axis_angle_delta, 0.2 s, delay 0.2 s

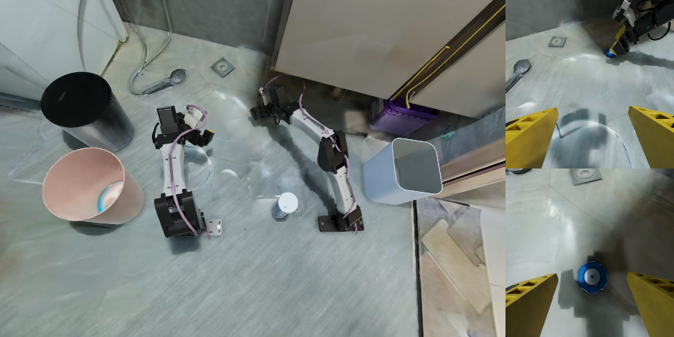R 555 18 66, 58 35 -73, 51 -86 -1, 94. L 369 293 197, 63 -44 -64, -58 -81 -1, 94. Camera -119 185 1045, 34 -10 -93, -4 -99 10

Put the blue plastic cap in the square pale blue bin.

right position: 0.2 0.0 -3.5; rotation: -0.52 0.85 0.00 4.9; gripper: 9.4
left position: 0.0 0.0 0.0; rotation: 0.01 0.31 -0.95 0.1; gripper: 9.4
